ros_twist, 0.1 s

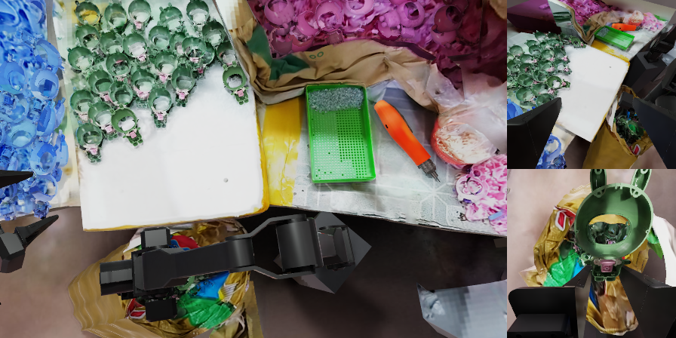R 2 0 9, 0 25 -97, 100 -1 0, 30. L 143 119 290, 36 -69 -63, -88 -47 1, 86. Camera -26 -215 905, 26 -4 -96, -15 -99 0

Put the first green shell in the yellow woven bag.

right_twist: {linear: {x: -0.007, y: -0.002, z: -0.011}, angular: {x: 0.00, y: 0.00, z: 0.00}}
right_gripper: {position: 0.000}
left_twist: {linear: {x: 0.000, y: 0.000, z: 0.000}, angular: {x: 0.00, y: 0.00, z: 0.00}}
left_gripper: {position: 0.086}
